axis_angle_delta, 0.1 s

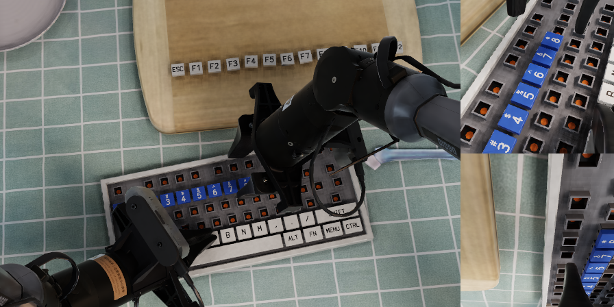R 272 0 53, -10 49 -87, -99 -17 1, 43. L 200 51 31, 43 -69 -58, -85 -53 0, 0. Camera 12 5 872, 33 1 -94, -3 -100 -3

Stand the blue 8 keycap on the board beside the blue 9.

right position: -0.5 0.0 -1.8; rotation: -0.64 0.76 -0.11 0.5; gripper: 4.4
left position: -0.3 0.4 -0.7; rotation: 0.74 0.67 0.05 2.0
